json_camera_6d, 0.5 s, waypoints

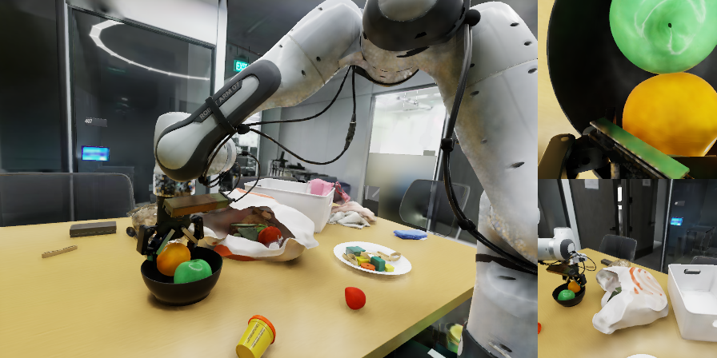R -228 200 566, -8 99 13, -65 5 -76, 88. Camera 339, 8 -99 -13
{"arm": {"position": [-0.228, 0.200, 0.566], "rotation": [0.760, 0.144, -0.633, -0.645, 0.051, -0.762], "gripper": 0.088}}

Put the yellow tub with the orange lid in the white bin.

{"arm": {"position": [-0.204, 0.090, 0.539], "rotation": [0.762, 0.147, -0.631, -0.643, 0.051, -0.764], "gripper": 0.088}}
